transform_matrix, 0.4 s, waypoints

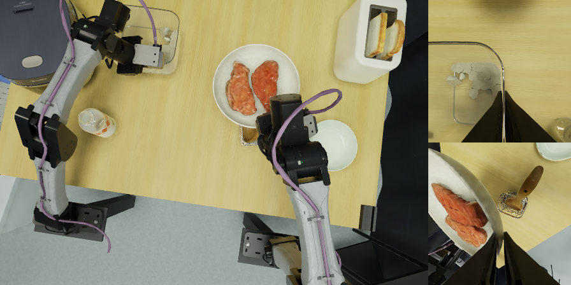R 321 -203 256, 36 17 -92, -83 -40 -40, 10. L 473 136 102, 5 -44 -90, -100 -3 -3, 2. Camera 186 -96 1052, 10 1 -100, 15 -99 0
right matrix: 0.430 -0.827 0.362 0.321 -0.903 -0.396 0.169 -0.203 0.003 -0.400 -0.917 0.256; gripper: 0.010
left matrix: 0.015 -0.999 0.046 0.473 -0.897 -0.034 -0.440 0.136 0.441 -0.035 -0.897 0.102; gripper: 0.002

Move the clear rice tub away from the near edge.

right matrix: 0.431 -0.827 0.361 0.321 -0.902 -0.396 0.169 -0.203 0.003 -0.399 -0.917 0.256; gripper: 0.000
left matrix: -0.014 -0.998 0.061 0.479 -0.887 -0.015 -0.461 0.132 0.461 -0.061 -0.885 0.099; gripper: 0.000
